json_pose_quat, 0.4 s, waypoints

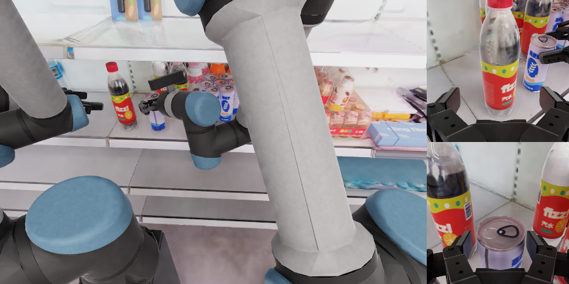R 443 256 115, 67 64 -38, 69 -72 -1, 60. L 382 417 147, 71 -53 -47, -59 -80 0, 85. Camera -151 39 501, 73 3 -69, 5 -100 1
{"right": {"position": [0.443, 0.256, 0.115], "rotation": [0.210, -0.771, -0.306, -0.518], "gripper": 0.060}, "left": {"position": [0.382, 0.417, 0.147], "rotation": [0.162, 0.815, -0.267, 0.487], "gripper": 0.085}}

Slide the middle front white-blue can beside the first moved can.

{"right": {"position": [0.414, 0.209, 0.134], "rotation": [0.216, -0.758, -0.301, -0.537]}, "left": {"position": [0.382, 0.417, 0.148], "rotation": [0.162, 0.816, -0.266, 0.487]}}
